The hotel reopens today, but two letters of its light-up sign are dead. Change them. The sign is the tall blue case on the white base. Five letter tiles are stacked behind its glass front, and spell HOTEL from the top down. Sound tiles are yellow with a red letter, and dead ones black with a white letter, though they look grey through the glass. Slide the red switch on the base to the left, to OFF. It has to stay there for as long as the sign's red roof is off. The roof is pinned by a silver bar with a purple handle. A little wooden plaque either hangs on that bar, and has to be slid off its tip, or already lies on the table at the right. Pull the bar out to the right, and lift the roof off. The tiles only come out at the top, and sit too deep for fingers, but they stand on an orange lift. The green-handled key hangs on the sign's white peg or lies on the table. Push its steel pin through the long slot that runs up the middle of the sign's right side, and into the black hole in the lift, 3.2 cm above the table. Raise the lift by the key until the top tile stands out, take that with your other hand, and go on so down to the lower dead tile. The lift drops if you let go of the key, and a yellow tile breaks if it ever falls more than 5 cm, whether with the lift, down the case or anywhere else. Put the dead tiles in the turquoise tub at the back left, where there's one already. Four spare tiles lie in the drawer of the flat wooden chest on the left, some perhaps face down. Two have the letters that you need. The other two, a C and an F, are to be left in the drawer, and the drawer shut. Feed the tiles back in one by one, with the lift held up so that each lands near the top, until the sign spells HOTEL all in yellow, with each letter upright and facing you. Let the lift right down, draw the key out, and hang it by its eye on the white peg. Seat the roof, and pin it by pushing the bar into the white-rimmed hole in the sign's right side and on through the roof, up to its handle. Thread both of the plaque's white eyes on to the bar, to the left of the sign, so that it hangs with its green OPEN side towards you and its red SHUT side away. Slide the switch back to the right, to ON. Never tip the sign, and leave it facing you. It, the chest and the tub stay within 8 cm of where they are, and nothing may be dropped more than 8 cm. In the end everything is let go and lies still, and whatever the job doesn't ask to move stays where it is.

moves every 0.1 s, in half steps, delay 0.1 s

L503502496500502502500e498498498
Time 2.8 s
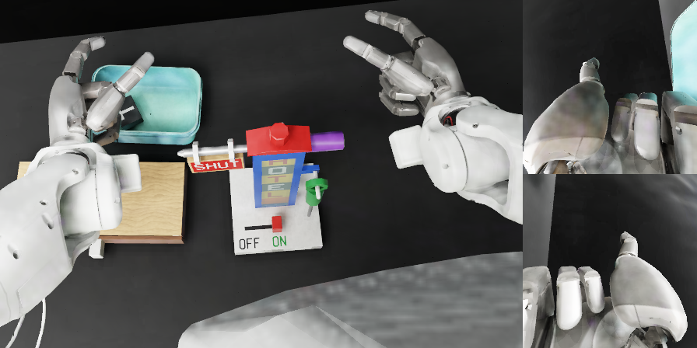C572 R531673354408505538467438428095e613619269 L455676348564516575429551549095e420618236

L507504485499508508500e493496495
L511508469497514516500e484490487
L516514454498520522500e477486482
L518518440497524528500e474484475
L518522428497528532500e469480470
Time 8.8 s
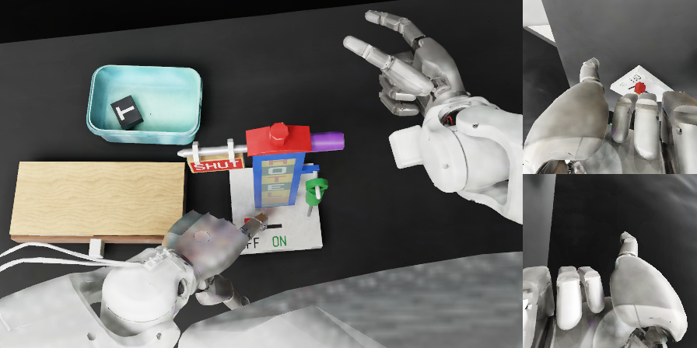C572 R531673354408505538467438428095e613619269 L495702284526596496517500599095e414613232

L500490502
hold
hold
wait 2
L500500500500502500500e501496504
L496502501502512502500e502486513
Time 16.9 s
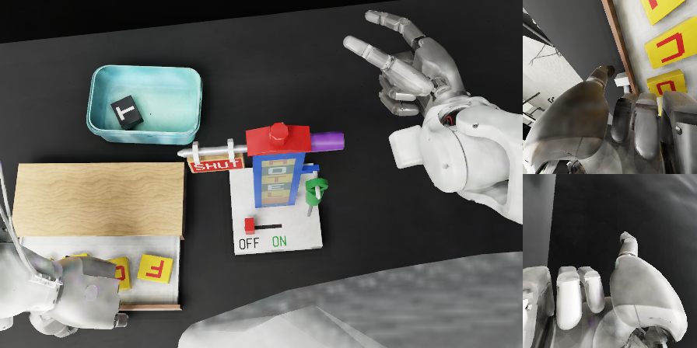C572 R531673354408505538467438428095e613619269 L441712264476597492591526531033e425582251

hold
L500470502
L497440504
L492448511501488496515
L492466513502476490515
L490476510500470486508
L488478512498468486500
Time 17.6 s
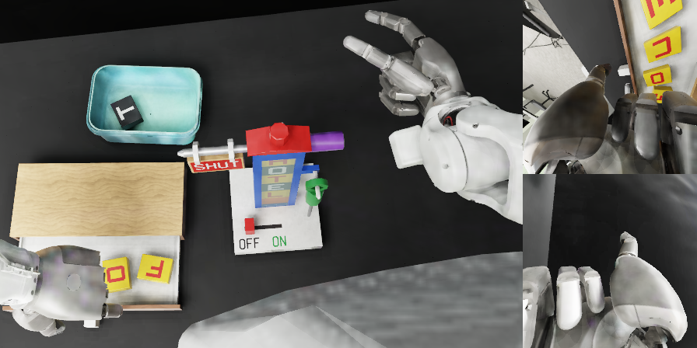C572 R531673354408505538467438428095e613619269 L440701266484598489588520544047e420575246

L485480514498468486500
L485480516500466486500
L487480516500466486500
L487480516500468486500
L487480516498468486500
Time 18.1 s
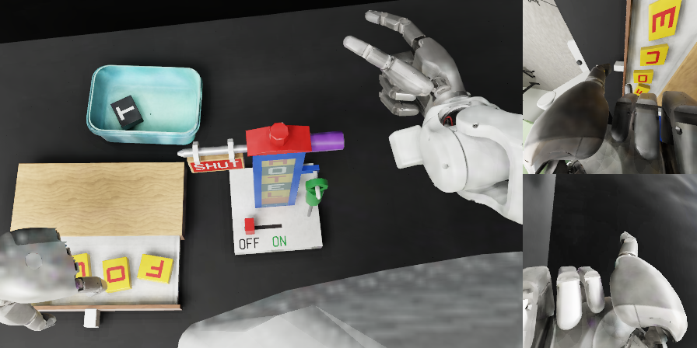C572 R531673354408505538467438428095e613619269 L436696270501599486572509569047e413575238

L487480514498468486500
L485482514500466486500
L485482514500466486500
L485480514498468486500
L485480516499468484500
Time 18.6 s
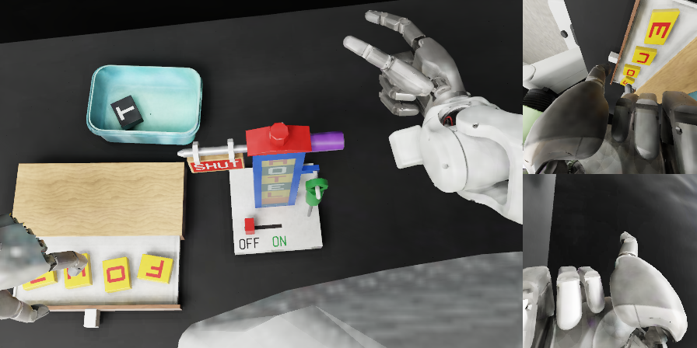C572 R531673354408505538467438428095e613619269 L433691274519597488548502588047e408575230

L492488509499482492500
hold
hold
hold
hold
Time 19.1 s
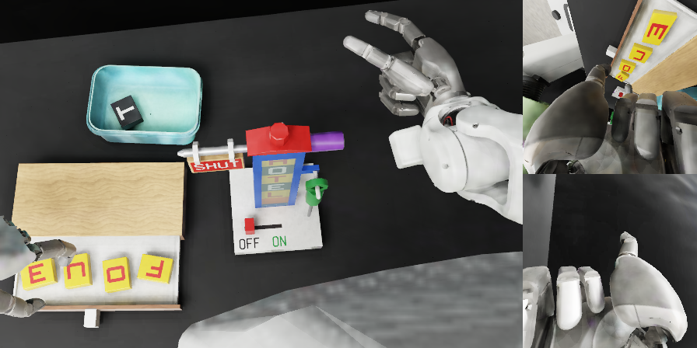C572 R531673354408505538467438428095e613619269 L432689275523597489541500591047e406575227

L508508503499484504507
L517516505499468508507
L512510502499480506500
L511510504499480506500
L517516507499468508500
L512510502499480506500
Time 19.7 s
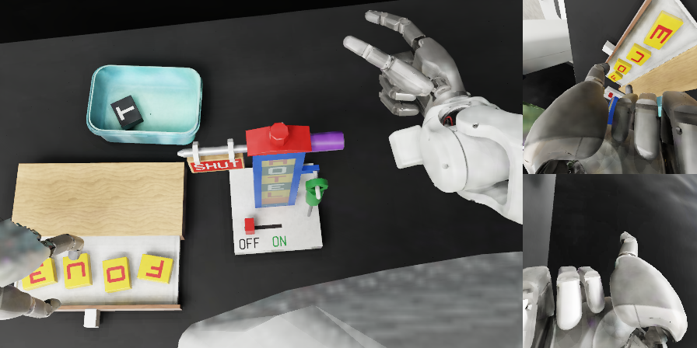C572 R531673354408505538467438428095e613619269 L436693277519598494516503599053e407575227

L512510502499482506500
L517514505499470508500
L514510502497480506500
L512510502497482506500
L513512504499476506500
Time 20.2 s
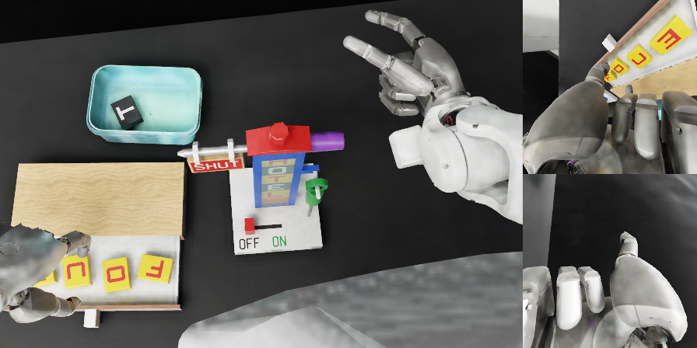C572 R531673354408505538467438428095e613619269 L439696278514599496497505600053e408576230

L514512502499478506500
L514510502499480506500
L514510502499480506500
L512510502499482504500
L510508502499484504500
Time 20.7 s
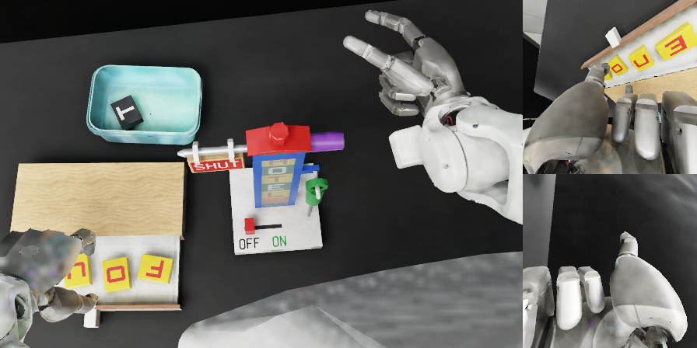C572 R531673354408505538467438428095e613619269 L442699278509600497477505597053e410578233

L510508504499486504500
L510508504499488504500
L508508501499488504500
L508506501500488502500
L508504501500490502500e518498525
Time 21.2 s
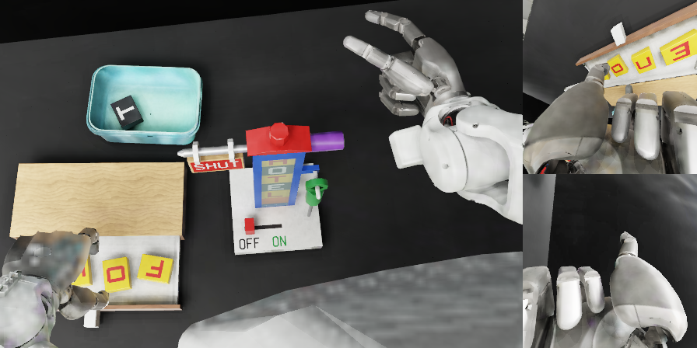C572 R531673354408505538467438428095e613619269 L444701279506600497465505594053e412580237

L506504501500492502500e521496530
L506502503500494502500
L504504501500492502500
L506504501500492502500
L506504501500492502500e527496531
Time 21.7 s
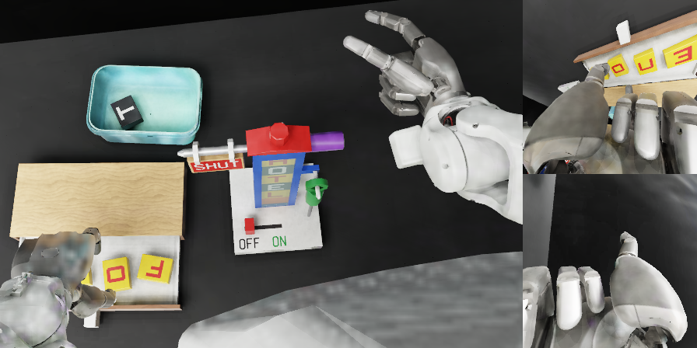C572 R531673354408505538467438428095e613619269 L446702279504600497458504591053e415580242

L506504501500492502500e532492536
L508502503500494502500
L506504503500492502500
L506504503500492502500e531498530
L506504501499492504500e544492540
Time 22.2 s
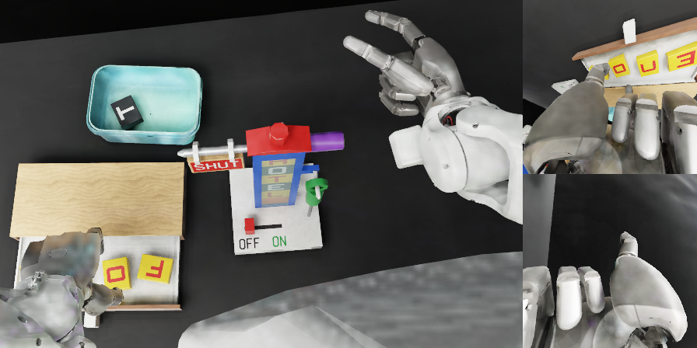C572 R531673354408505538467438428095e613619269 L447703279503600497451504587053e420580247

L506502503501494504500
hold
hold
hold
hold
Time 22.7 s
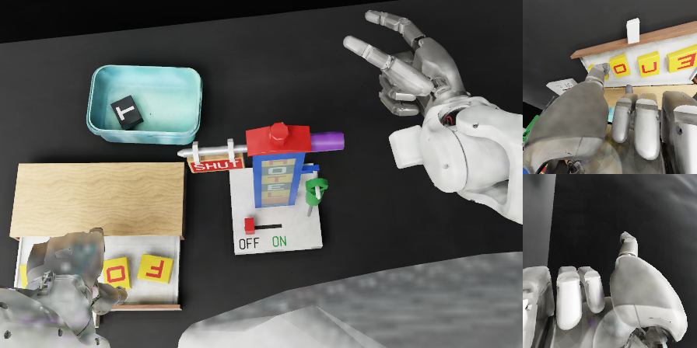C572 R531673354408505538467438428095e613619269 L447703280501600497448503586053e426579252

L500504500500502500500
L500506500
L500506500500502500500
L498506500500504500500e523498518
L498506500e527496521
L500506502500504500500
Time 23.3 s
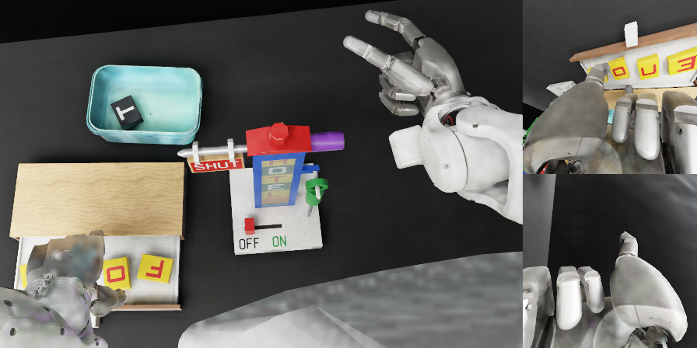C572 R531673354408505538467438428095e613619269 L447705280501600497451503587053e428580254

L500506500
L500506500500504500500
L498506500e518502513
L498506500e520502514
L502504502
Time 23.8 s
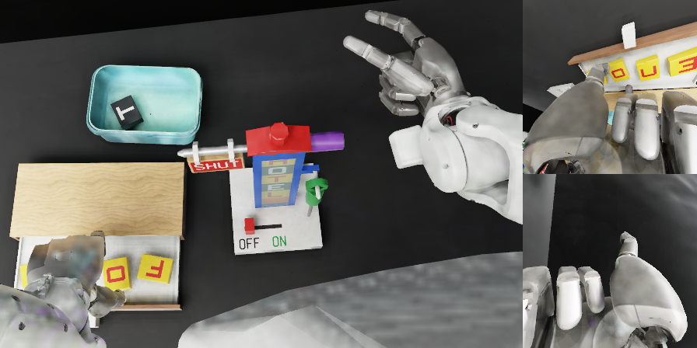C572 R531673354408505538467438428095e613619269 L447706280501600497453503588053e431580256

L500504500
L500506500
L500506500
L500506500e515504509
L500506500e516504511
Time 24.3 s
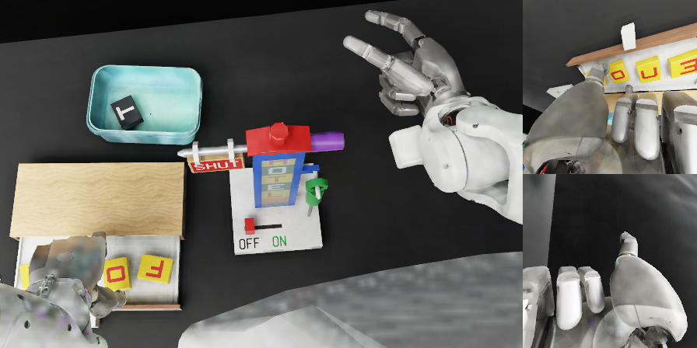C572 R531673354408505538467438428095e613619269 L446708279501600497452503588053e432581257

L502506502
L502508502
L502506500
L500506498
L500506500
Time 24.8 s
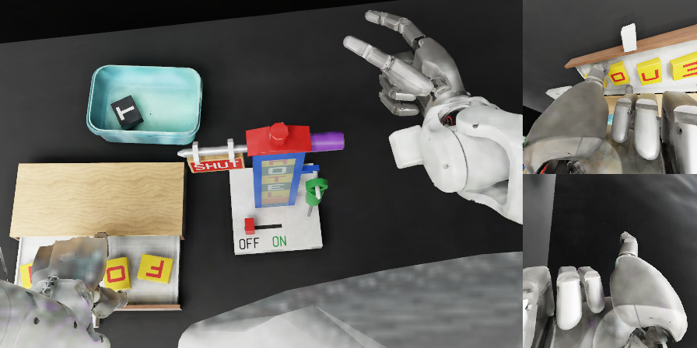C572 R531673354408505538467438428095e613619269 L447709279501600497453503588053e434583258

L500506502
L500506502
L500506500e513504508
L500506500e515504509
L502506500
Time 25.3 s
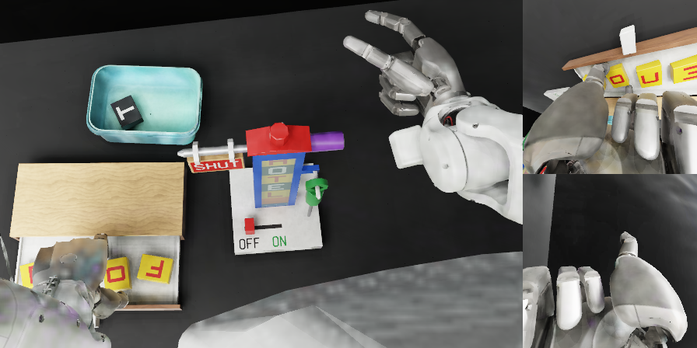C572 R531673354408505538467438428095e613619269 L447711280501600497453503588053e435584259

L502506500
hold
hold
hold
hold
L500500500500502500484
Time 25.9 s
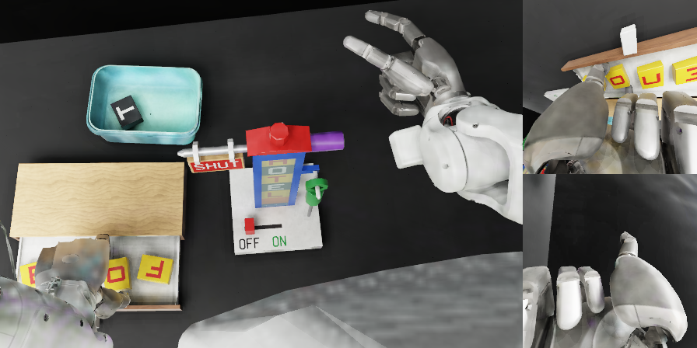C572 R531673354408505538467438428095e613619269 L447712280501600497453503588053e436585259

L500500500500502500484
L500500500500500500494
hold
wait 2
L500460500
L500420500
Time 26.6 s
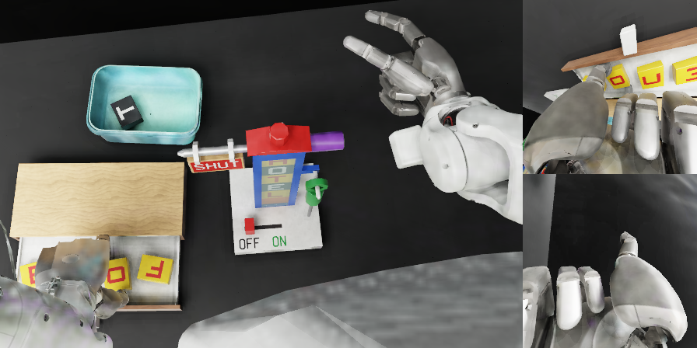C572 R531673354408505538467438428095e613619269 L447709279501600496453504588045e436583259

L497444506
L497484504
hold
hold
hold
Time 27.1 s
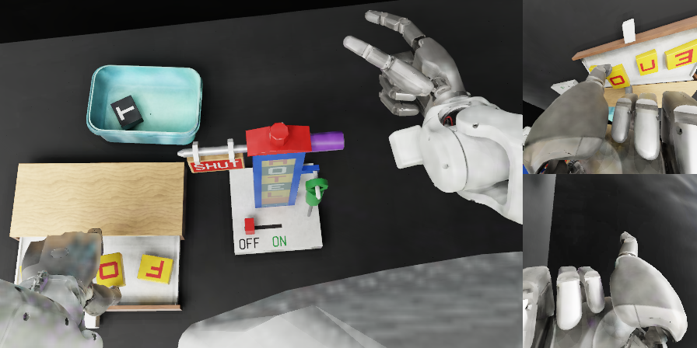C572 R531673354408505538467438428095e614619268 L447702280501600497453503588045e434575257

R500500488496500499460 L512496500499502494500
R500500476490500496460 L522492502498504487500
R502500474489500496464 L524490502500504486500
R502498474489498496483 L524488500500502486500
R502498474489498496493 L526488500498502487500
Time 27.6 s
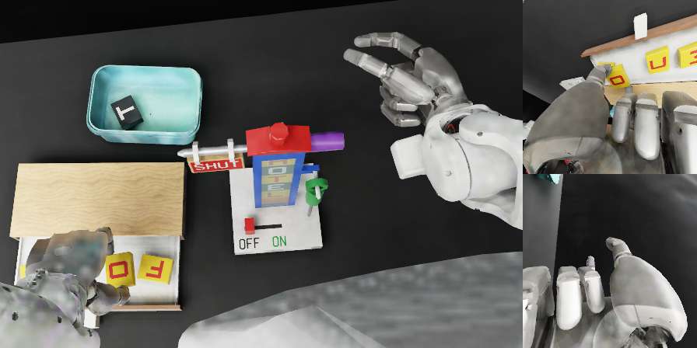C572 R531673348407510536466434433033e616617267 L452700280511599496456508589045e432574255

R503498484494500497500 L516492501499502492500
R502500486494500497500 L516494501499502492500
R501500482492500497500 L522492500498502487500
R502498478492500497500 L526490500498502486500e471502479
R502500474490500496500 L526488500500502488500e470504477
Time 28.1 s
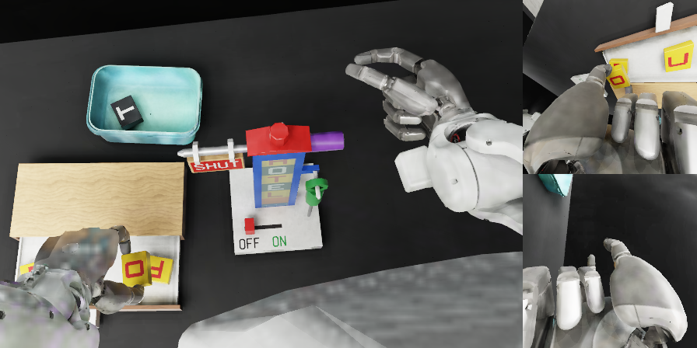C572 R531673343408515535465430438033e620614266 L458697280521598495459514590045e428573252

R502500474489500496500 L524490500498502487500
R501500482490500498500 L516494501500502490500
R501498482490500496500 L516492501500502490500
R502500476489498496500 L522490500498502487500
R502498478490498496500 L522490500498502487500
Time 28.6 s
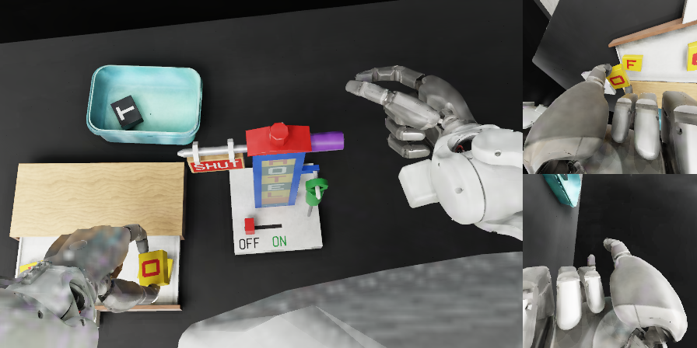C572 R531673336408522532463425445033e623610265 L464695280532594493464519591045e422574248

R502498476490500496500 L522490500500502488500e479508480
R502498474489500496500 L524490500500504488500e477510480
R503500480490500496500 L520494499498502489500
R501498480490498496500 L520492501498502489500
R500500474487498496500 L522490500498502487500
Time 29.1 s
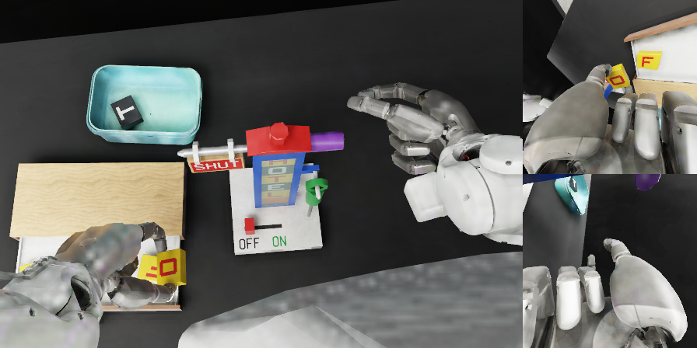C572 R531673330408528529461422452033e625608264 L469693280541591491468524592045e419575245

R502498474487500496500 L524490500500502488500
R502498474487500496500 L524490500500502488500
R502498474487498496500 L524490500498504486500
R501498482490500496500 L518494499498502489500
R501498482489500496500 L518494499497498493500
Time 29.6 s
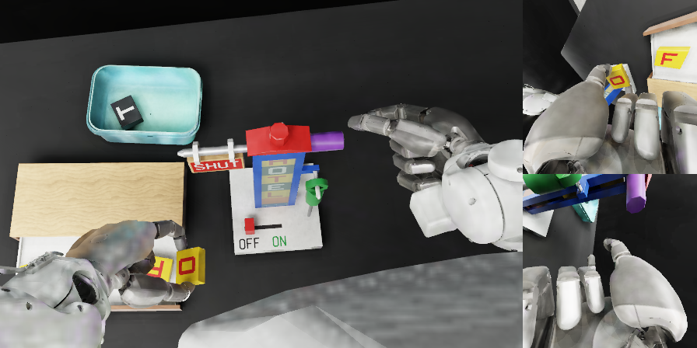C572 R531672323410535525458418460033e627604263 L475690280551586489473528592045e417577243

R500500476485498495500 L524492500495498493500
R501498482490500496500 L518492501497498495500
R501498482490500496500 L518492499497498495500
R500500474485498493500 L524490500495496493500
R500498474485498493500 L524492500495496493500
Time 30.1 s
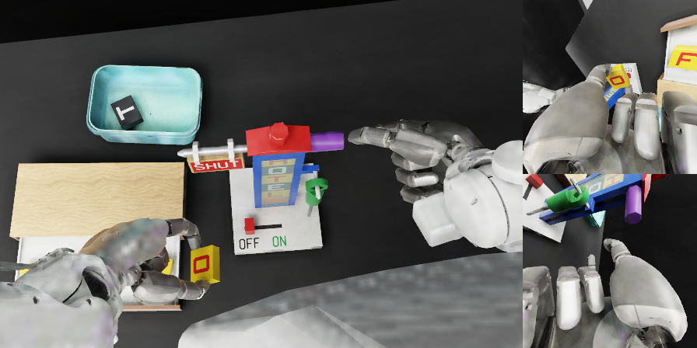C572 R531672317411542519454416470033e628602263 L481688280556582488472533590045e417577243

R500498478487500496500 L524492500492494497500
R499498480489500496500 L525490498490492498500
R498498475487498496500 L526488500490492500500
R498498473485498495500e494472513 L526490500490490500500
R498498473483498495500e491466517 L526490500492490499500
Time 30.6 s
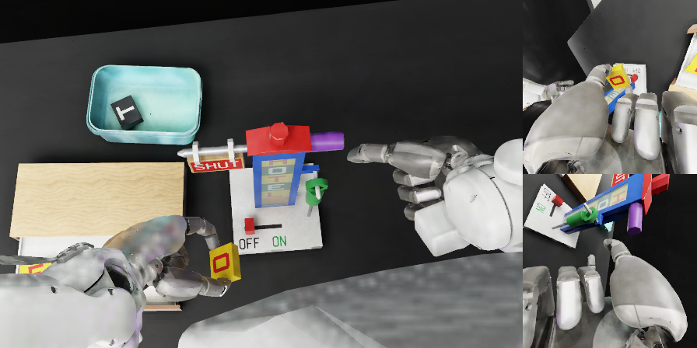C572 R531673310413548512451415482033e628599264 L488685280558580485466540585045e419577245

R496492487490498496500 L518494499494494499500
R496498487492500497500 L518494499494494501500
R498500486492500497500 L522492500492492501500
R497498479489498496500e489472514 L524490500492492499500
R494498475487498496500e484466520 L526490500490492498500
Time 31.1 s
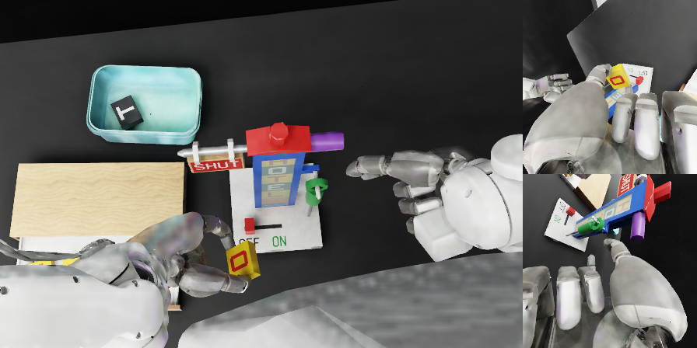C572 R531672305415552506448415491033e626594266 L493683280560579484460546579045e421576247

R491492480489498496500 L527490498490490500500
R495498481489500496500 L521492497492492501500
R495500483490500496500 L516494501494494499500
R495500483490498496500e483470515 L516494501494496499500
R494498479489498496500e479462519 L520492499492494499500
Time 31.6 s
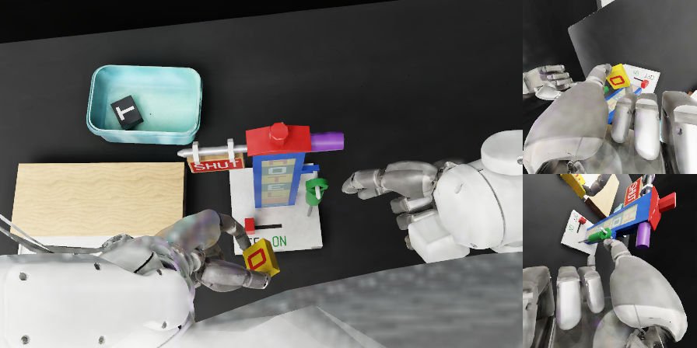C572 R530672299417555499445417499033e623589270 L499681280561577483455552573045e423576249

R491494482490498496500 L524490500492492501500
R492498478489498496500 L525492498492492501500e523488518
R492500476489500496500 L522492500492492499500e525484519
R493498481490500496500e475470516 L518492501494494499500
R494498485492498497500e473462516 L512494500496496499500
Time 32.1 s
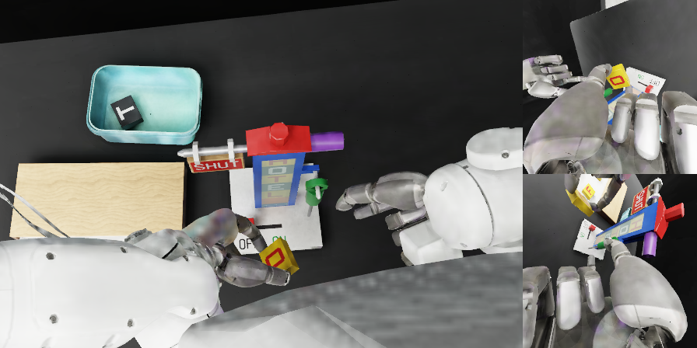C572 R528672293419558493442419508033e619584273 L504679280563576481450557565045e427574252

R493496493496498497500 L508496499498496500500
R494500489492500497500 L510496500496496501500e520486512
R496500487492500497500 L512496500494496501500e526482515
R496498489494498499500e476468510 L514494502496496499500
R496498489494500499500e472462511 L512496500
